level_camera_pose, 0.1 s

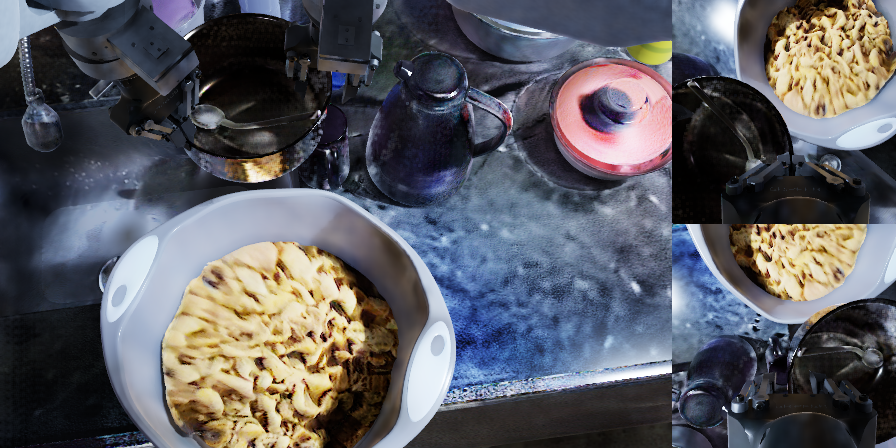R -13 694 453, -10 99 10, -99 -11 5, 40. L -156 698 395, 12 99 3, -67 10 -73, 3. Camera 1168, 0 92 40, 100 0 0
R497674363490599510401489505040 L461674349512599503433510427003

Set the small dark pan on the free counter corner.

R497674363490599510401490505000 L461675349512599503433510427000
